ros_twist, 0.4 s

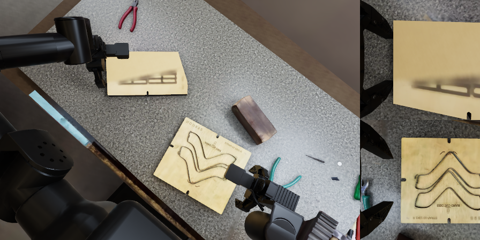R 333 -156 35, -2 9 -100, 97 25 0, 103. L 278 538 -5, -5 5 -100, -65 -76 0, 103. Camera 204 34 930, 16 15 -98, 69 -72 0

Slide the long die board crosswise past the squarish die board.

right_twist: {linear: {x: 0.001, y: 0.000, z: 0.000}, angular: {x: 0.00, y: 0.00, z: -0.01}}
right_gripper: {position: 0.103}
left_twist: {linear: {x: 0.156, y: -0.027, z: -0.001}, angular: {x: -0.09, y: -0.09, z: -0.40}}
left_gripper: {position: 0.103}
